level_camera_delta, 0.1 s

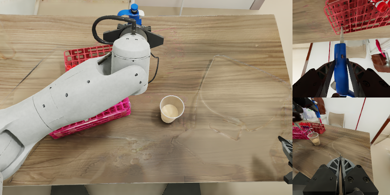R 381 690 177, -33 56 76, 91 -1 41, 0. L 3 656 485, 4 58 81, -100 -1 5, 33. Camera 846, 5 92 38, 100 -5 0

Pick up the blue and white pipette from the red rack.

R500499500500500500500 L500485501501500500467
